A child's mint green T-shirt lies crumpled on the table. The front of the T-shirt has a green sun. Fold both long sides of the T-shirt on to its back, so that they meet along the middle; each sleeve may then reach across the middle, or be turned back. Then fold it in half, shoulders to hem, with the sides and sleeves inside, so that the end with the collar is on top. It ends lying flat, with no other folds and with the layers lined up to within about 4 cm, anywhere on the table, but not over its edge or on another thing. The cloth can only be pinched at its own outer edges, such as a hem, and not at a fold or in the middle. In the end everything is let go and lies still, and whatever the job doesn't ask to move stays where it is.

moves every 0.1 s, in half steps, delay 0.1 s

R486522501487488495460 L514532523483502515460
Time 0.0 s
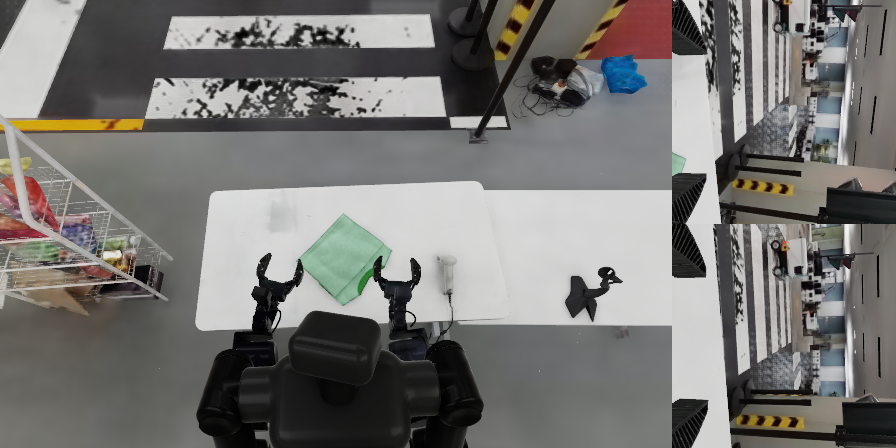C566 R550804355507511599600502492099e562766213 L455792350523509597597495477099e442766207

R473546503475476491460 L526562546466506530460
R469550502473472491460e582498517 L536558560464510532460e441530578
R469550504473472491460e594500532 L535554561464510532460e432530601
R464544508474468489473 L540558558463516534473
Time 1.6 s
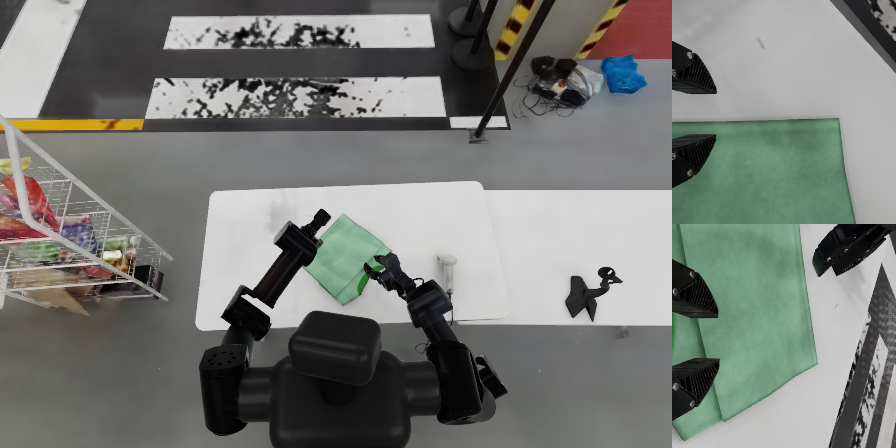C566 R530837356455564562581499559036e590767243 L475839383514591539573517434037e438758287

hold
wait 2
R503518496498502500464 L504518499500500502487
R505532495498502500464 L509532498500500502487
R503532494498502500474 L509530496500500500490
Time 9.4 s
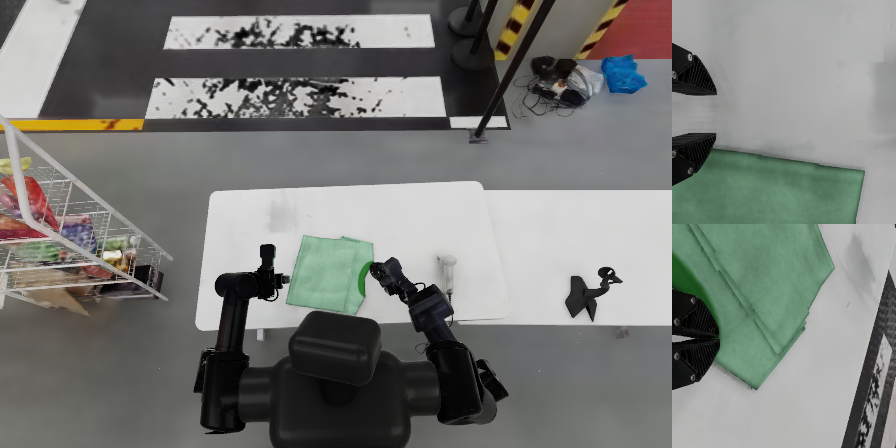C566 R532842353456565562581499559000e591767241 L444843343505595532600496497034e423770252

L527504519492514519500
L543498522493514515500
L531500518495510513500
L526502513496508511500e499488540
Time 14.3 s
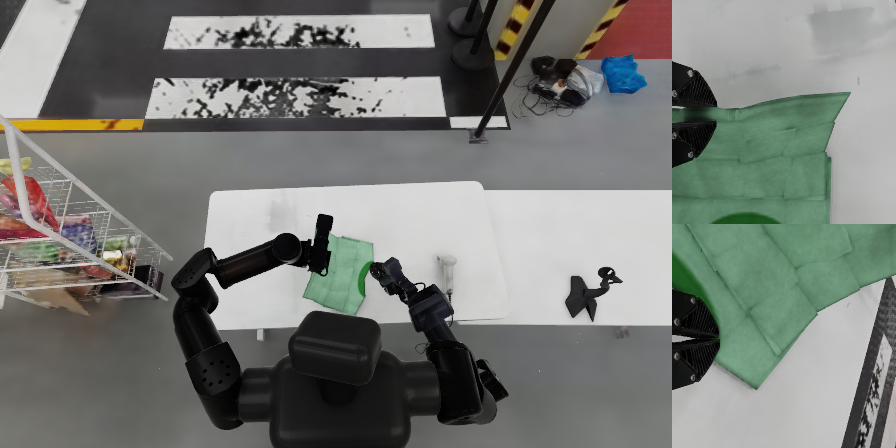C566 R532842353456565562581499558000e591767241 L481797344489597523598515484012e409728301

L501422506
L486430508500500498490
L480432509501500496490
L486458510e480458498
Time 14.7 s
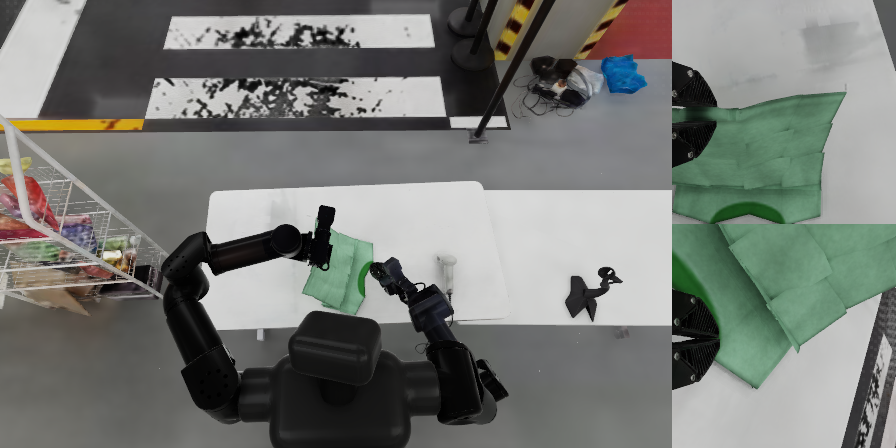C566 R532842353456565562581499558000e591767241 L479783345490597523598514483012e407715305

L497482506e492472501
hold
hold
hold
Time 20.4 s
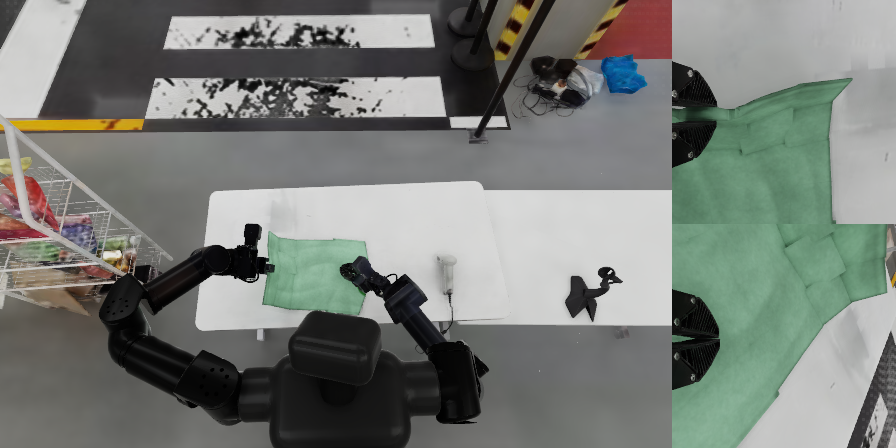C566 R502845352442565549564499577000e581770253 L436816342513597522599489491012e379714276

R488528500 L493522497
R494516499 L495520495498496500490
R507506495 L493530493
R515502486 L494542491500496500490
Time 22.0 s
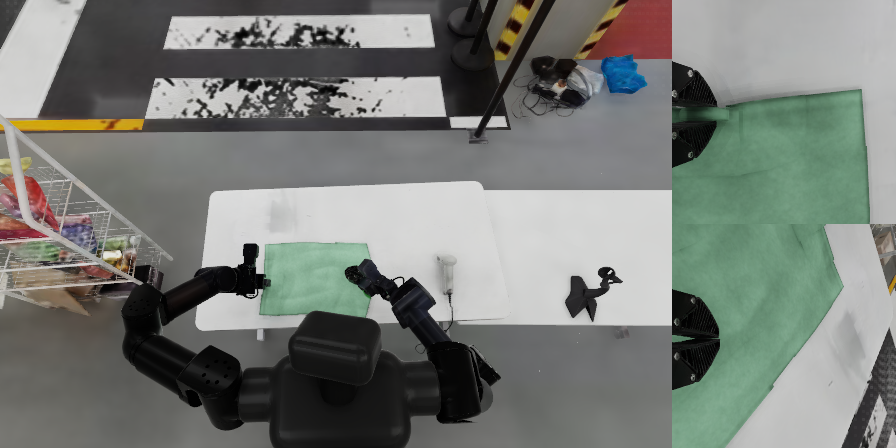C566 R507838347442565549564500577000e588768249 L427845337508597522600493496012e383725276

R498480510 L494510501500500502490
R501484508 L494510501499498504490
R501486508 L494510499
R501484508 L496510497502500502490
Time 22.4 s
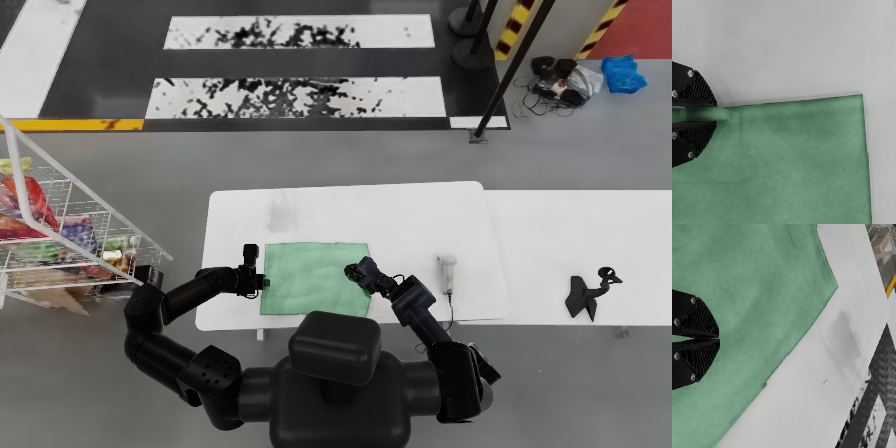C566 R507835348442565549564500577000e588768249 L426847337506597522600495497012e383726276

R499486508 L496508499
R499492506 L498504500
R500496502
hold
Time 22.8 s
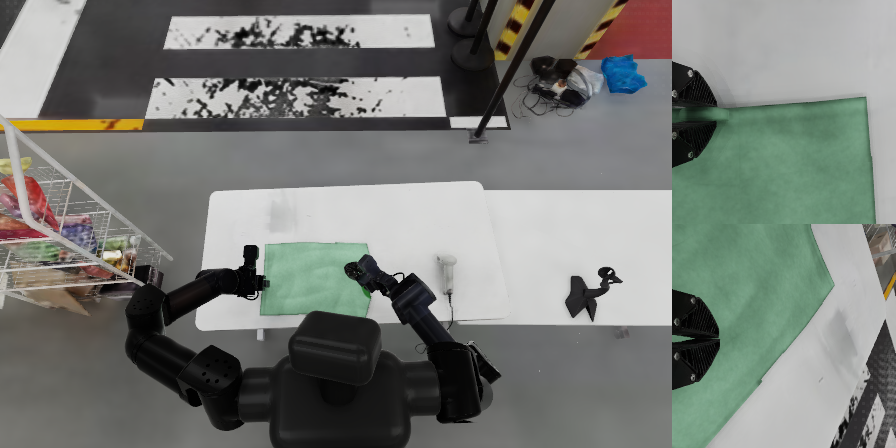C566 R507833349442565549564499577000e588768250 L425848337505597523600495496012e383727276

hold
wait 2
L500500500500500500519
L500500500500500500519
L500500500500500500516
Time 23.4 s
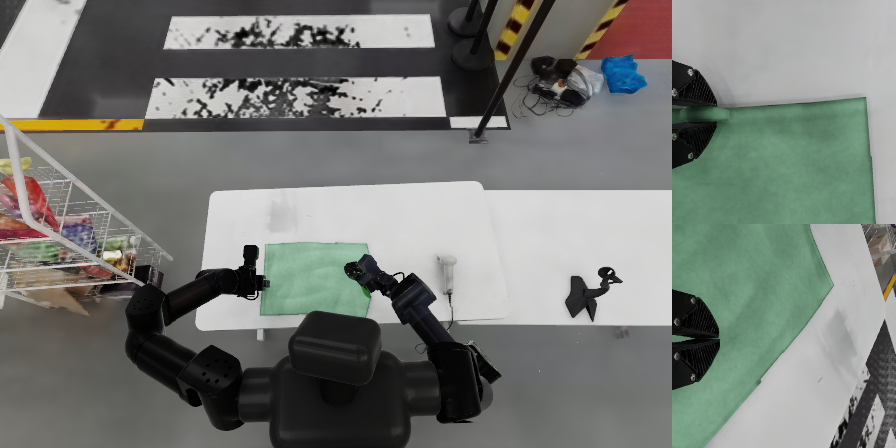C566 R507833349441565549564500577000e588768250 L425848337505597523600495496023e383727276

L500500500500500500507
hold
hold
hold
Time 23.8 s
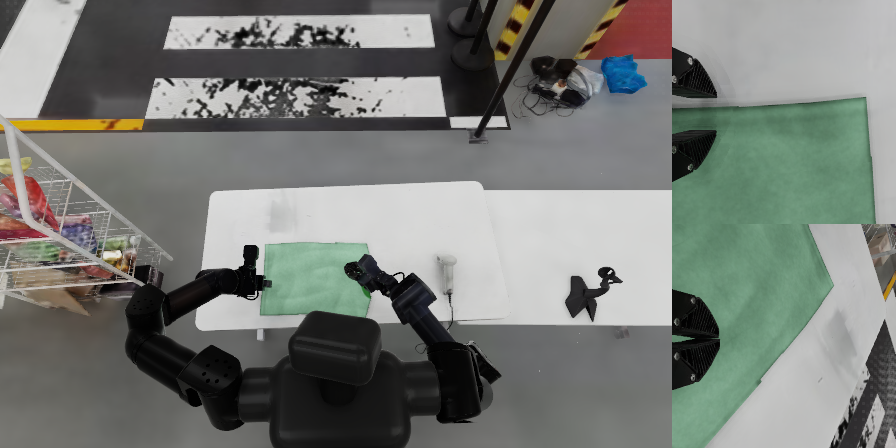C566 R507833349441565549564500577000e588768250 L425848337505597523600495496029e383727276

hold
L507472503502506498471
L513446506505512495471
R484504521502490488536 L543446518517528487480
R468506541502480476536 L569462525526540482500
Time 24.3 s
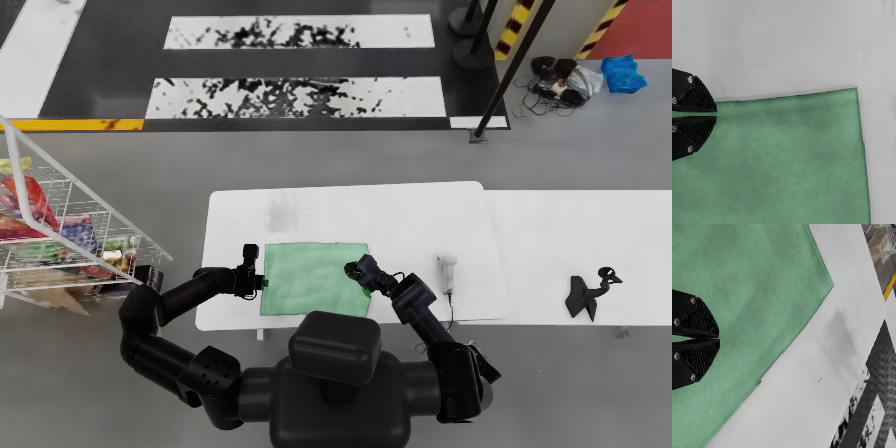C566 R507834350443567547562498579006e587767254 L429841339512595528599492485000e381724274

R455500555505472474529 L581472515526544480500
R453500554505470474511 L579476515528542483500
R460506554503472472500 L577482514532540483500
R456504553501470474500 L579488513532540483500
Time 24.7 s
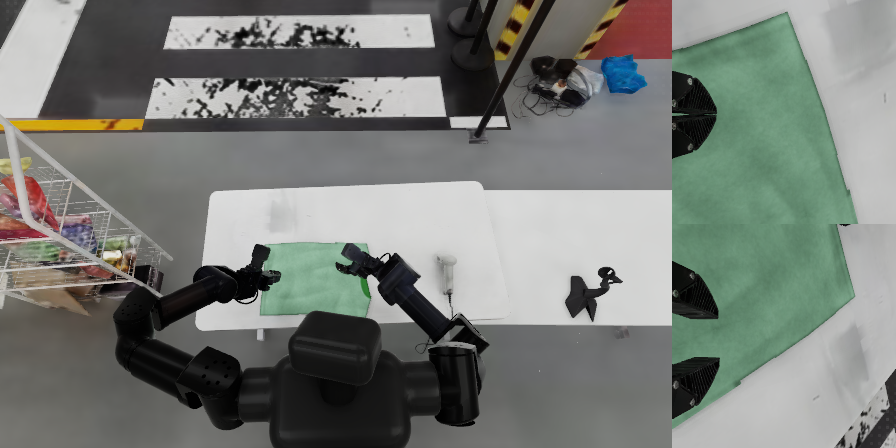C566 R499835360448577538544486589034e582765273 L445835345535584541587487452000e381724273

R460504550501468474500 L586500510529540485500
R467506547503468474500 L592506517527540485500e526546511
R467510549502472478500 L598520518525538486500e539560518
R464514550502474480500 L597528524525536484500
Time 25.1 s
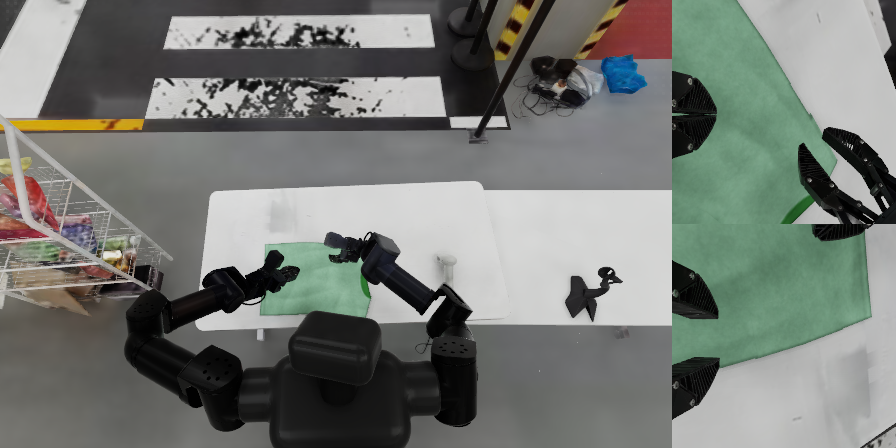C566 R491837369454585527520481596034e570758291 L465835348556570543567492426000e386732275

R467528559502474478500 L599532525527536485500
R470542564502474476500 L591538525529532487500
R488528541501486484500 L551528511516518493500
R505508515501498492500 L508516501
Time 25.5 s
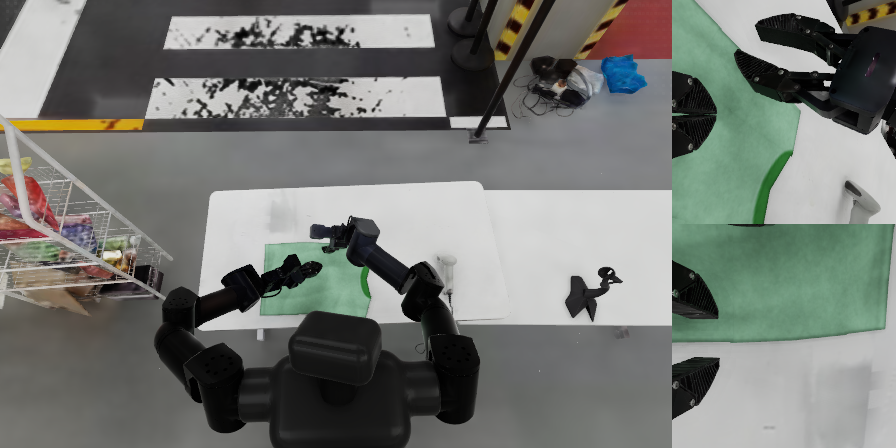C566 R484842379461590521502479598034e555750301 L484840352572556540548500412000e396743280

R510506502 L491504504
R500504498
R498504498
R498504498
R498504498
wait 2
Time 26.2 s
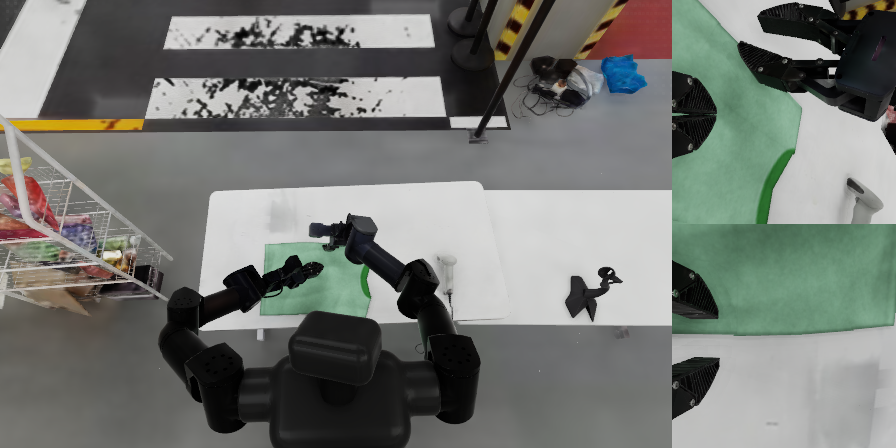C566 R486843379463590521503478598034e553749302 L483841352572557540548501413000e398744280

hold
hold
R500510498500500500489 L500510500
R500520498500500500489 L500518498
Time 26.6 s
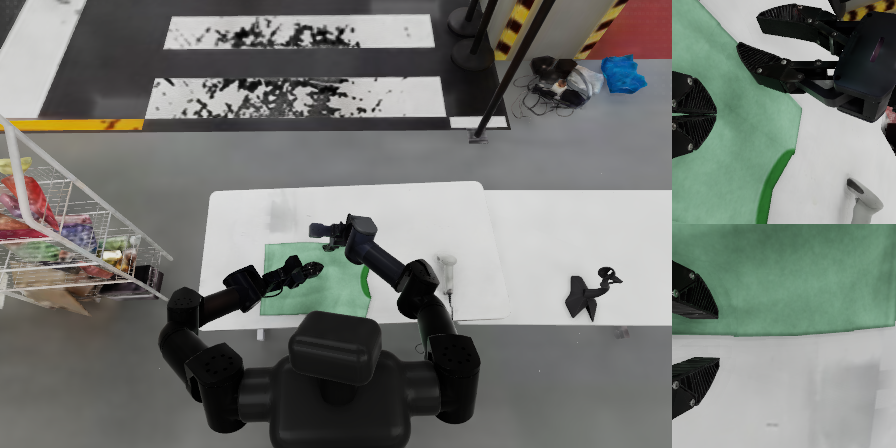C566 R485843379463590521502478597032e552749302 L483841353572557540549501413000e398744280

R501522496498502500492 L501520496
R502512498 L500512498
R500510498 L502510500498502500500
R500512500 L502512498
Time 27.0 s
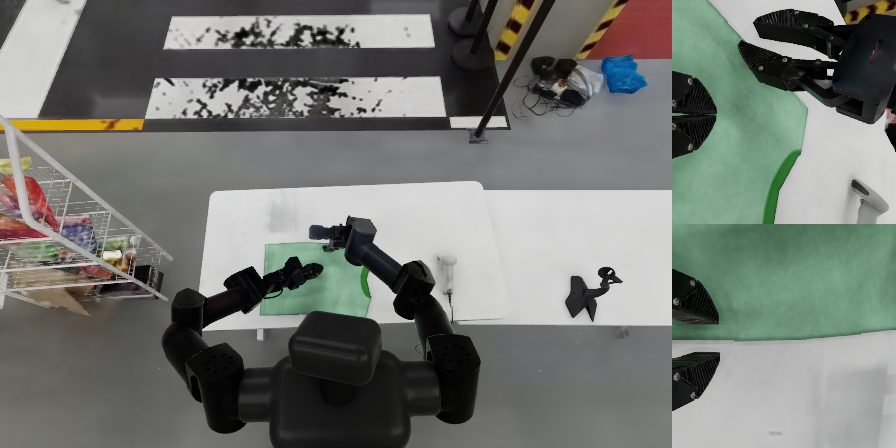C566 R485846379463591521503478598025e550749302 L483844352572557540548500412000e400746280

R500514498 L500514500
R500514500 L500516498
R500512500e490490508 L502512498
R506508499e499492508 L502506498
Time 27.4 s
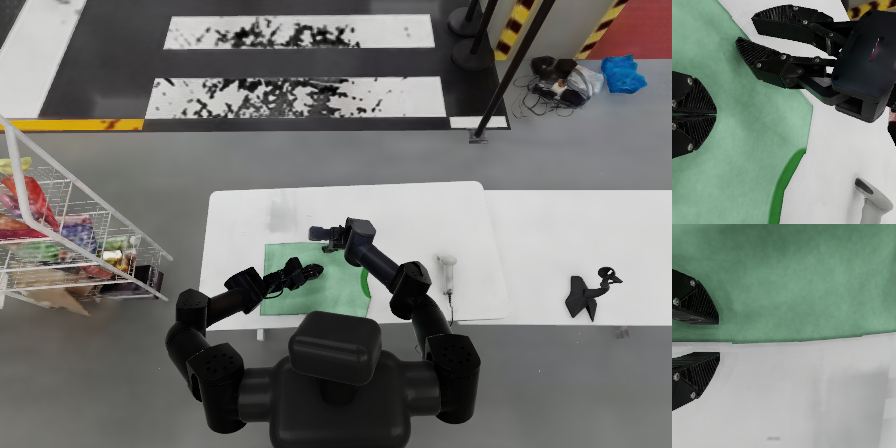C566 R483849378461590521504479598025e547749302 L483847352572557539548500412000e402748280

R514506501
R514506501
R514506501
R514506501
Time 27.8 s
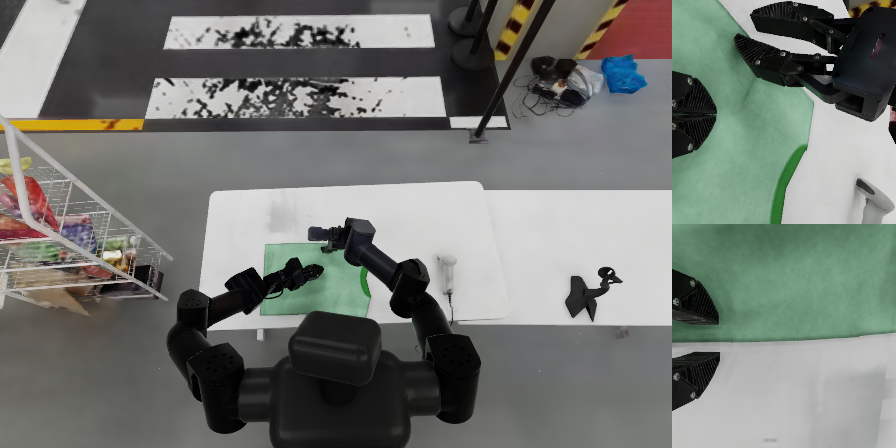C566 R483849378462590521503478598025e547748303 L483847352572557539548500412000e402748280

R514506503
R514506503
R512504500
R512504500
R512506500
R514508501 L500502502
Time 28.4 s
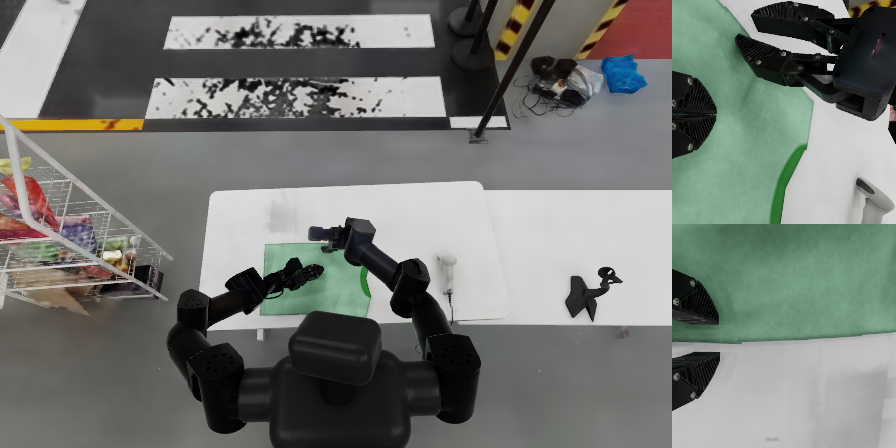C566 R484849379462590521503478598025e547748303 L483847352572557539548500412000e402748280

R520508502499502496500 L500504502
R522508502499504494500 L498504500
R520508502499504494500 L498504500
R518508501
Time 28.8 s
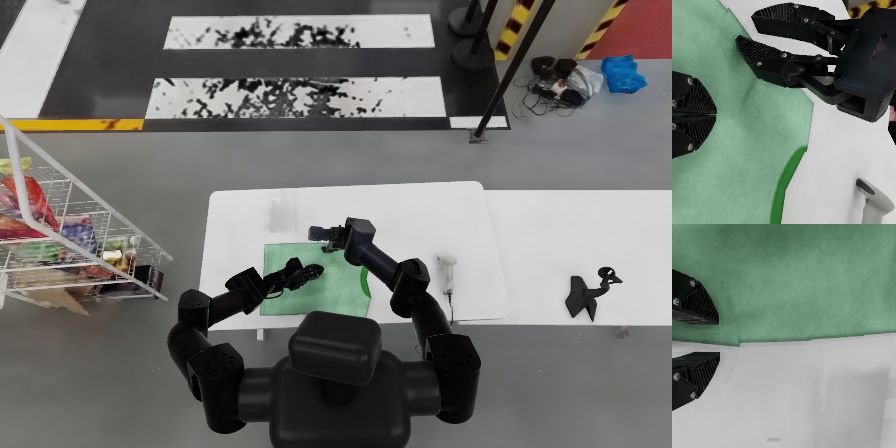C566 R484849379463590521503479598025e547748303 L483847352572557539548500412000e403748280

R518508501
R518508501
R518508501
R518508501
R516508501
R516508501
R516506501
R516506501 L498504498
R516506501500500498476
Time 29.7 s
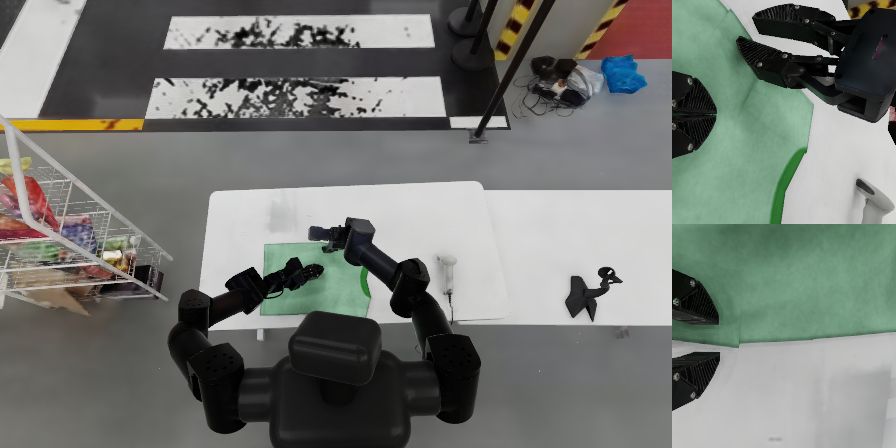C566 R485849379463591521503479598025e547748303 L483847352572557539548500412000e403749280

R516506501500500498476
R514506501498502498484
R507504497498502498489
R507504497498502500489
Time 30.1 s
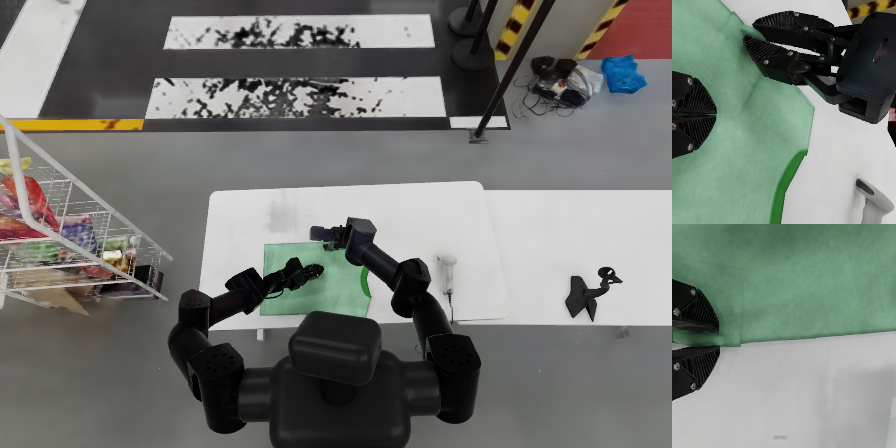C566 R486849379464591521503478598012e548748303 L483847352572557539548500412000e403749280

R507504497498500500489
R507504497
R506504499
R504504499
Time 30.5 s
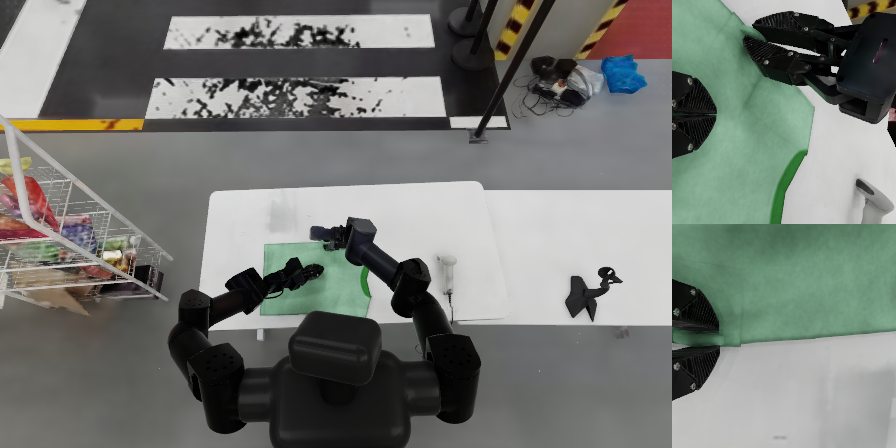C566 R486849379464591521503478598012e548748303 L483847352572557539548500412000e403749280

R507504497
R507504497
R504504499
R504504499
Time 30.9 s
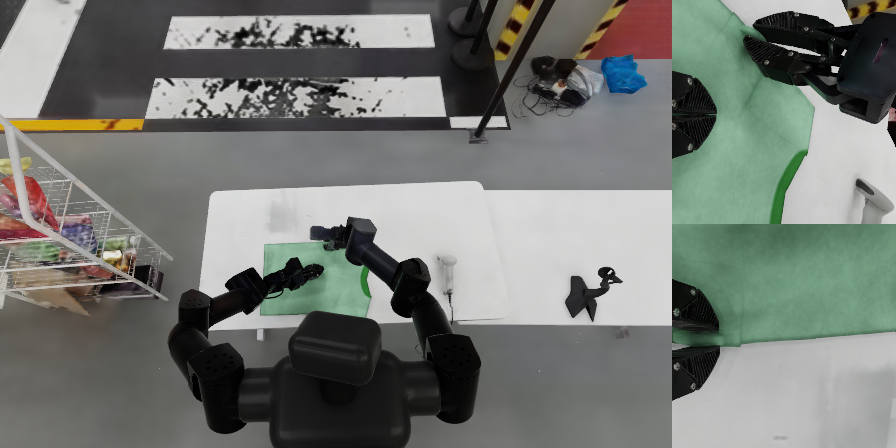C566 R486849379464591521503479598012e548747303 L483847352572557539548500412000e403749280

R504504499
R505504497
R505504497
R510486500514502499490
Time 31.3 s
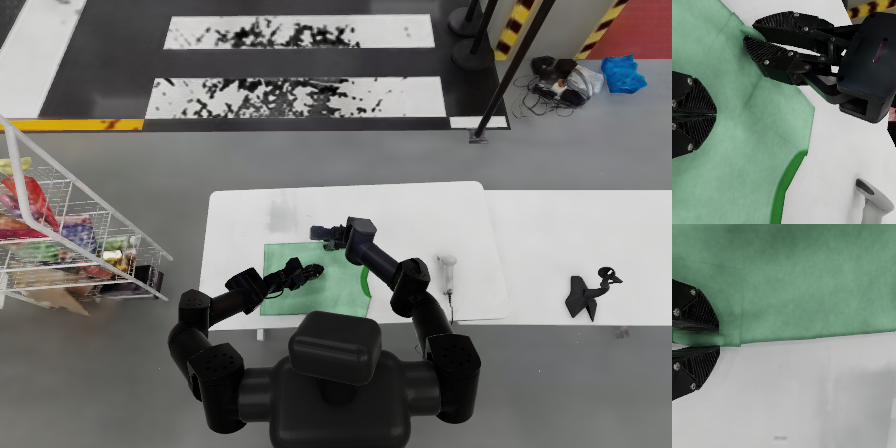C566 R486849379464591521503479598012e551749302 L483847352572557539548500412000e403749280

R518468501531502500490
R503446482534498502490
R489434470534496502490 L498504498
R483434458532496504490 L498504498
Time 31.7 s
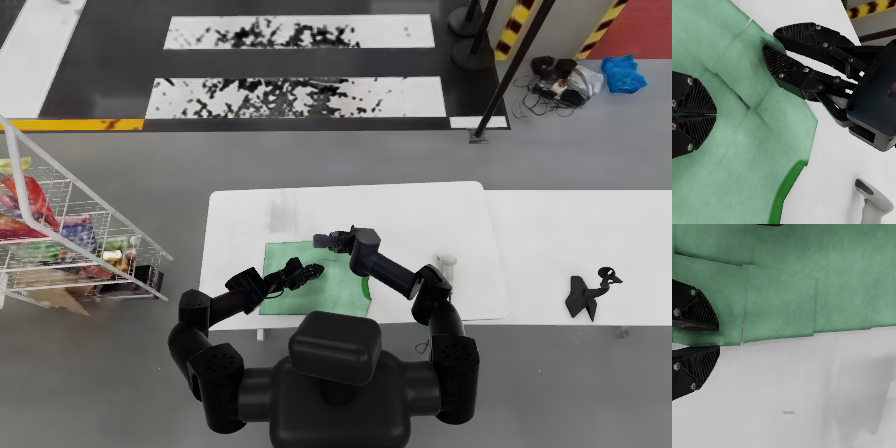C566 R490841378466584542504457590012e566754296 L483847353572556539548500412000e403749280

R485440448528496503490 L498502498
R485452438524498502490
R484460432524498502490
R486476424518498501490
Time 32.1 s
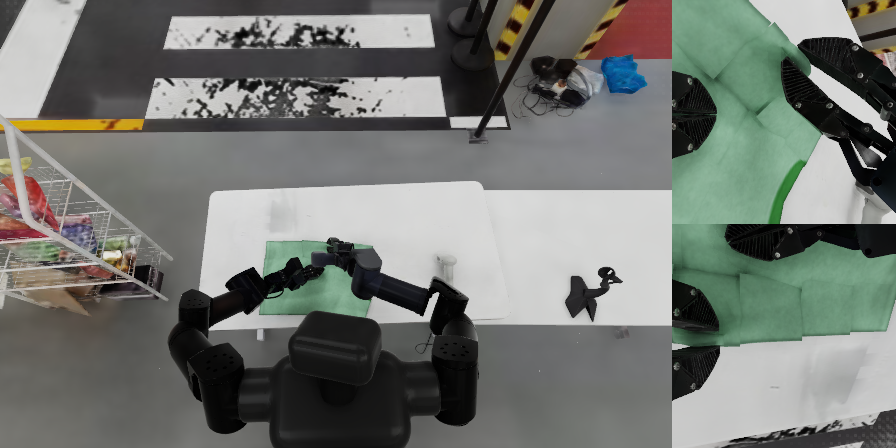C566 R490831368466574558504440580012e576759288 L483847352572557539548500412000e403749280

R486488420514498503490
R485502426506498503490 L497500495
R489516427 L496496491
R492522446492498501490 L485482471
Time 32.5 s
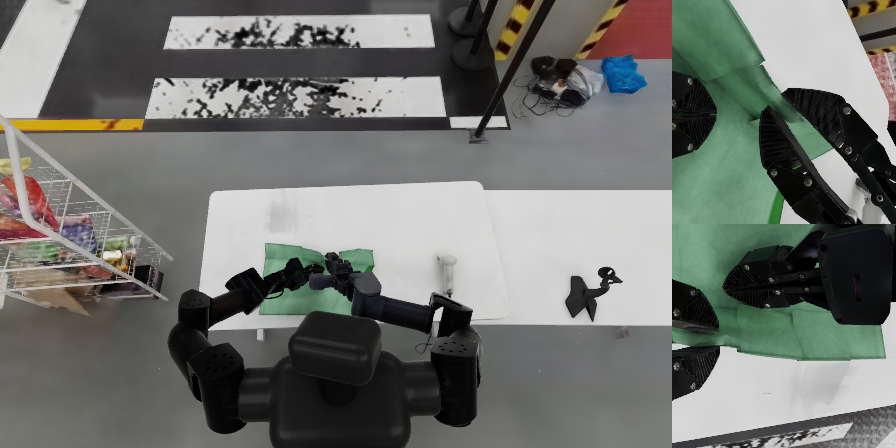C566 R489832354466571562503435576012e580762281 L483847351572557539548500412000e401747279

R492530454484498501490 L478466453
R495528471483500503490 L474454452
R494528477485500503490 L479446458
R493526484487500502490 L474450465
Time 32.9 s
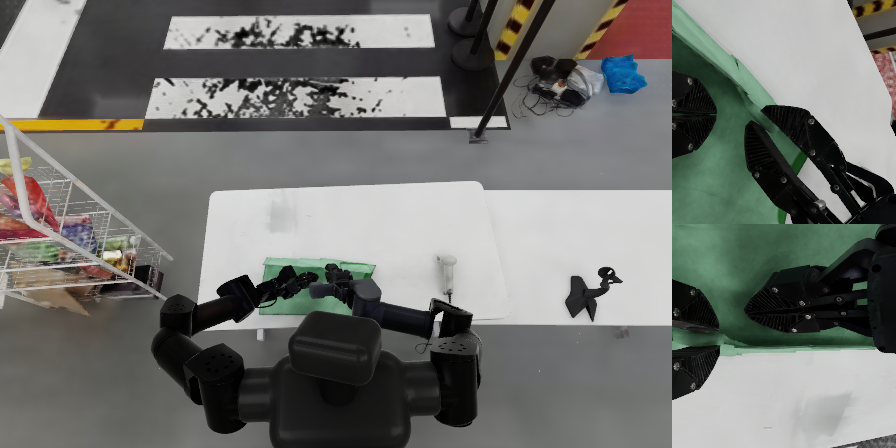C566 R489839346465577553503444583012e580763278 L476842341571558539548500412000e392742274

R492520488487500502490 L478458474
R494516491489500502490 L483464483
R499514492492500501490 L493474493
R497510493492500501490 L493478497
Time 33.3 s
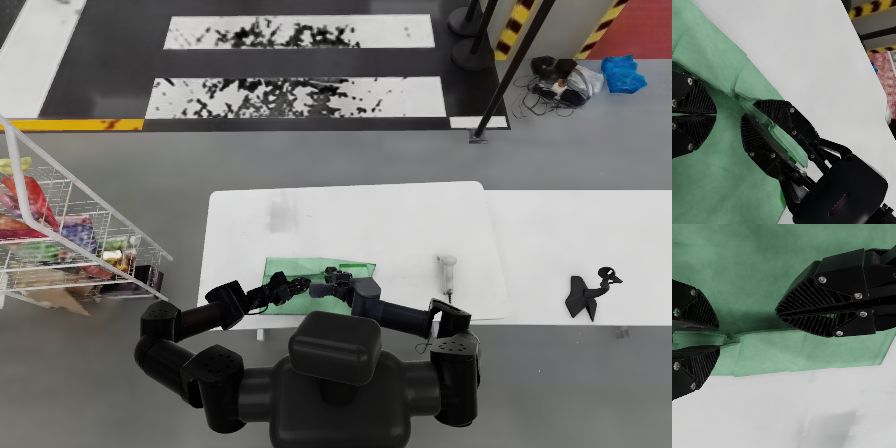C566 R489844344465580548503450586012e579764278 L471837335572558539548499412000e385736270

R493506495493500503490 L493476497
R491502502495500503490 L490478498
R491502502496500501490 L494478499
R491500502496500501490 L496480501
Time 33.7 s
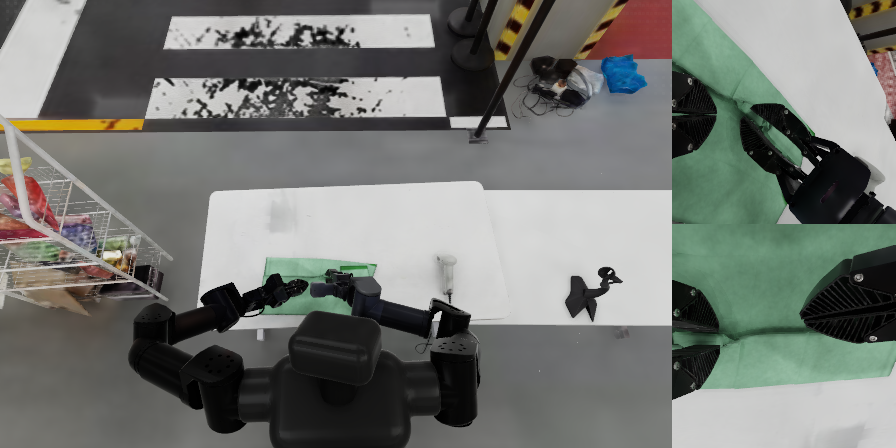C566 R489846343465583544503454589012e578764279 L469835333572558539548499412000e383734268

R491498504495500503490 L496480501
R493498505 L496480499
R493496505498500502490 L496480499
R491494504498500502519 L502484502
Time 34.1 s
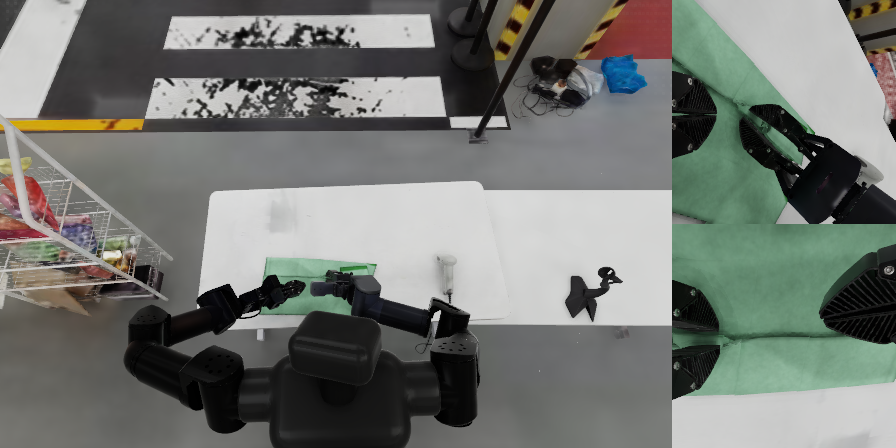C566 R489848342465584541503457590012e578764279 L466833332572558539548499412000e382733266

R491492506500500502519 L505486507
R493490507502500502516 L507486507
R493492503500500502507 L507488507
R492494501 L504488509
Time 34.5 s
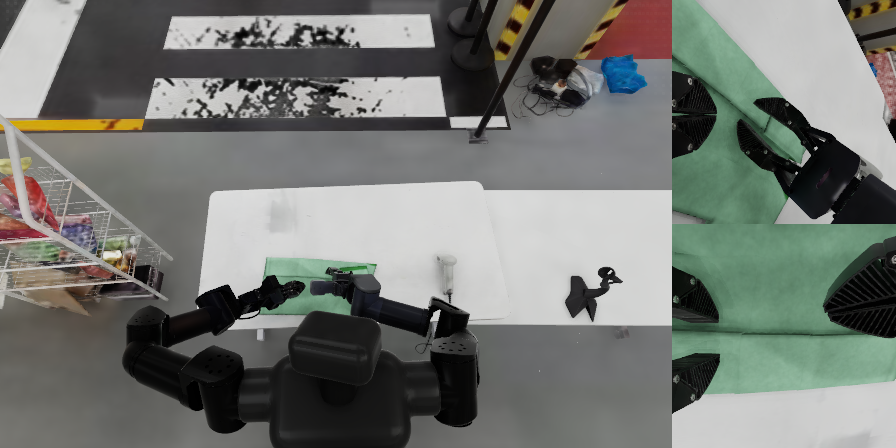C566 R489848343465584542503457590029e577764279 L467833331572558539548499412000e381732266

R492494501 L504488509
R494494501 L503492507
R496496501 L503494505
R497496504 L501496504
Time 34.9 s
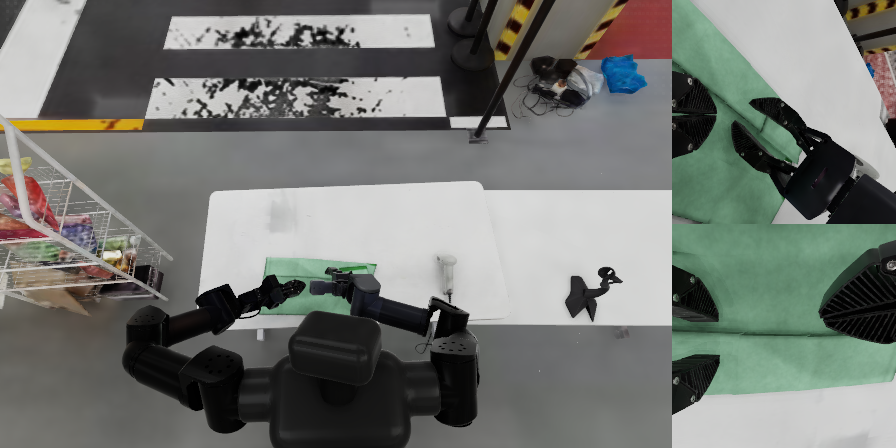C566 R488847342465584541503457590029e577764279 L467832332572557539548500412000e381732266

R497496504
hold
hold
hold
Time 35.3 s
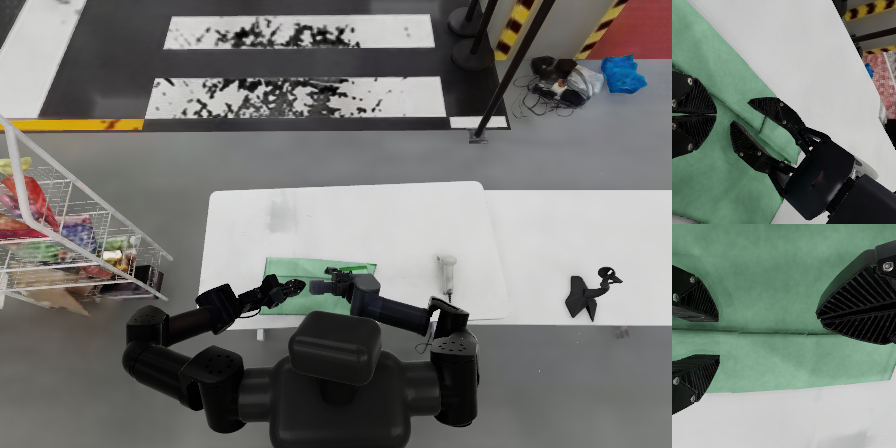C566 R488847343465584541504457590029e578763280 L467832332572557539548500412000e382732267

hold
R497476475496498501506 L506498501500506500500
R493450452491498502506 L511498504500510502500
R486448430471500505505 L524504513501528506500
R487460416450502505500 L538510515501546508500
R488472422446506504500 L542518526501550508500
